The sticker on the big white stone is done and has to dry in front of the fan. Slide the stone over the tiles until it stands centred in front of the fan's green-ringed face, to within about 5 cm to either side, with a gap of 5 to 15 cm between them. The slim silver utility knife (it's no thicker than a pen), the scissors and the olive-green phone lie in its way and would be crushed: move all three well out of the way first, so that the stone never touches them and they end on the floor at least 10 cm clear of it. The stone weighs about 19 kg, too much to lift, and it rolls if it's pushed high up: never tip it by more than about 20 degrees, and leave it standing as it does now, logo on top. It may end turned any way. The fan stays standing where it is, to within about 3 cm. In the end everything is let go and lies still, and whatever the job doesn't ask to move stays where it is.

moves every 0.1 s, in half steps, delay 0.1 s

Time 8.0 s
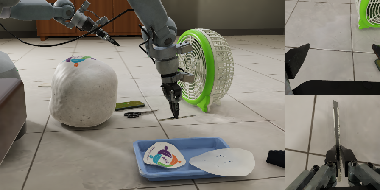C514 R531590524519598508538501407009e483462454 L471544657580557518522500403101e340499588

R541526457498514499492
R533526467500508500491
R530530470e504500523
R528536470e504502529
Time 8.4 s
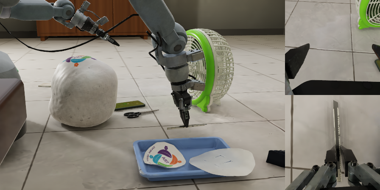C514 R539595517519598507531501405009e482463456 L471544657580557518522500403101e340499588

R528536470
R518526481
R505516487
R499508496498500499521
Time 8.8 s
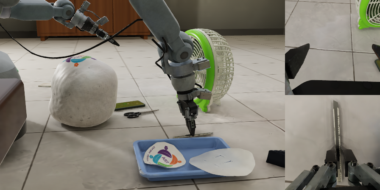C514 R543601513519598507530501405009e482464460 L471544657580557518522500403101e340499588

R499504497498500499521
R499502497500500500518
R498502495500500500506
R498502495
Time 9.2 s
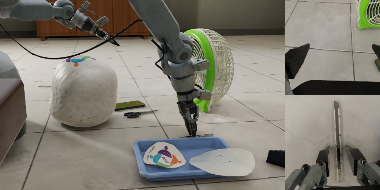C514 R543601513520598507530500405029e482465460 L471544657580557518522500403101e340499588

R499502496
R499502496
R496476501
R492452505
R479434535501498503529
